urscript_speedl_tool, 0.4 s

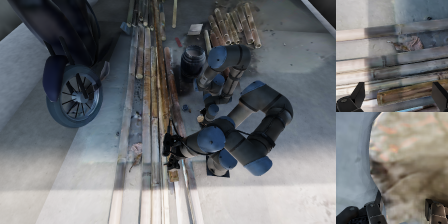R 344 1172 532, 0 100 0, 97 0 26, 52. L -6 665 154, -48 88 5, 8 -1 100, 88. Camera 1191, 0 86 51, 100 0 0

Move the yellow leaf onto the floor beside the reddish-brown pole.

speedl(in_tool([0.000, 0.000, -0.006, 0.00, 0.00, 0.01]), a=5) # right
rq_move(0) # right
speedl(in_tool([0.000, 0.000, 0.000, 0.00, 0.00, 0.00]), a=5) # left
rq_move(0) # left
